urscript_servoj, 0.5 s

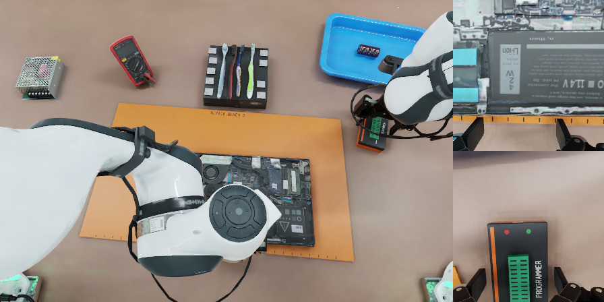R joints 38 14 -17 -150 14 163 27, 402 -389 17, -1 0 -100, -32 -95 0, 85. L joints -88 25 5 -129 -1 154 -78, 81 1 15, 1 1 -100, -6 -100 -1, 87. Camera -8 8 709, 43 1 -90, 2 -100 0
servoj([0.6673, 0.2400, -0.2995, -2.6177, 0.2517, 2.8365, 0.4779]) # right
rq_move(9) # right
servoj([-1.5364, 0.4413, 0.0879, -2.2584, -0.0212, 2.6812, -1.3661]) # left
rq_move(2) # left

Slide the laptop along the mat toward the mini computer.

rq_move(11) # right
servoj([-1.5316, 0.4872, 0.0757, -2.2074, -0.0475, 2.6870, -1.3617]) # left
rq_move(0) # left
